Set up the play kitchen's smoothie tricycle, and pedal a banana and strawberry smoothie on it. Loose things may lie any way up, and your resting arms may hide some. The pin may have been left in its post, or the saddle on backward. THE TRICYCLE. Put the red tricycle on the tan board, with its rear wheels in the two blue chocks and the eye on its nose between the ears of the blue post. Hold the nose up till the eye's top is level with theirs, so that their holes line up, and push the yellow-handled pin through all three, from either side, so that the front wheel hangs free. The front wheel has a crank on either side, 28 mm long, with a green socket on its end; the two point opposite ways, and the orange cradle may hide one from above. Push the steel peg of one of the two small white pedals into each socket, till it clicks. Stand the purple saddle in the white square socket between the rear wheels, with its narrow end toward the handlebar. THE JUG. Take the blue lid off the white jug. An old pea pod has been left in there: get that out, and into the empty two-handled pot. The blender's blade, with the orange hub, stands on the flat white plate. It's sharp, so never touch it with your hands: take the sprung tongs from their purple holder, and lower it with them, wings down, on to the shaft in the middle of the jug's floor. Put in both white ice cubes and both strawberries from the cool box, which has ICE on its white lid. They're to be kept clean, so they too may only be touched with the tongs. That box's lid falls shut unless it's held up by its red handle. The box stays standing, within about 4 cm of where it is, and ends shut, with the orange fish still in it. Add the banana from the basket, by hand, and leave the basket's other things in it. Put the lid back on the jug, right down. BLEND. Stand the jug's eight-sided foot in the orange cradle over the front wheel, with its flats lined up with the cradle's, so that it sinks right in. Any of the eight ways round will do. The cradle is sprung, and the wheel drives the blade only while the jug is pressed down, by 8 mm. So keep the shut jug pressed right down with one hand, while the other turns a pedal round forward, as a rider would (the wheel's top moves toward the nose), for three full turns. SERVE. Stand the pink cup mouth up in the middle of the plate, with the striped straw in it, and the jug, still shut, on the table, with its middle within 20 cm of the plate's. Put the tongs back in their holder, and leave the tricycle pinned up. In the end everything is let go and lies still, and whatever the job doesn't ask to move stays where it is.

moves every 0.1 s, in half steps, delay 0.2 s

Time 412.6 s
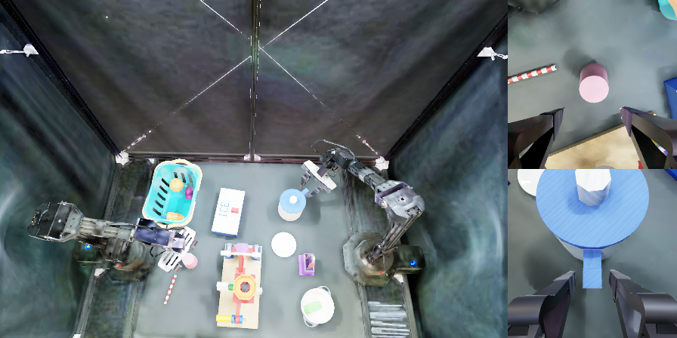C564 R557792365457583464434499575035 L444781302501600497448498415060

hold
hold
R503502496
R503500496
hold
hold
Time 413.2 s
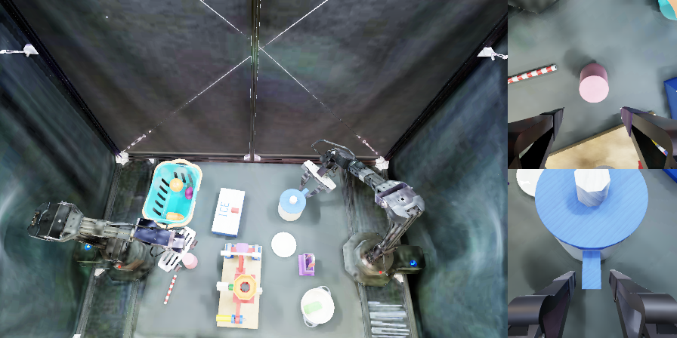C564 R557792365457583464434498575035 L444781302501600497448498415060

hold
hold
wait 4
R511482508 L502530504
R519468515 L504558507500496500500
R519464519 L497564508
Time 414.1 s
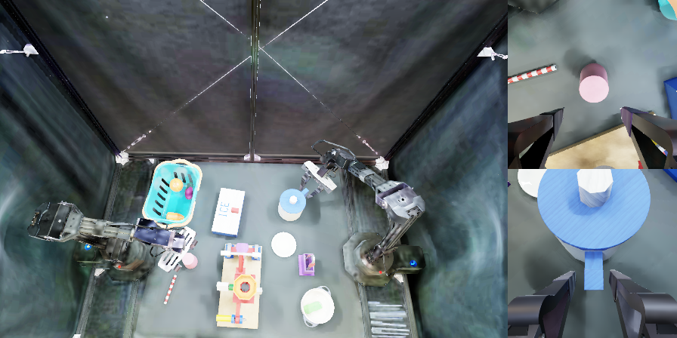C564 R557791365457583464434498575035 L444782302501600497448498415060

R518458527 L495560507
R517456525 L493552504
R516456526 L494546501
R509470518 L492540502
R504482512 L494534501
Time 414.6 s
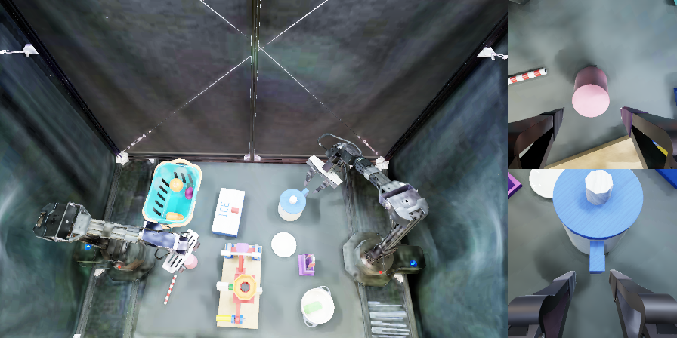C564 R562784367457582463434499575035 L445793302502600497449498414060

R500492509 L492530502
R498494510 L492526502
R498494510 L492524502
R497494511 L492522502
R497494508 L491516500
